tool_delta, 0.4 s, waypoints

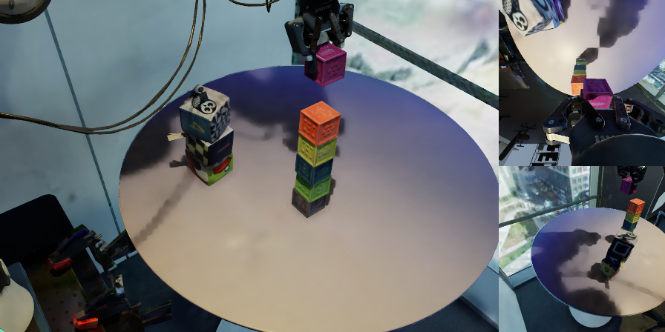R 139 468 767, 17 96 -24, 83 -1 56, 55. Camera 807, 0 69 72, 100 0 0

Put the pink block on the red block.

R466469516501504496460
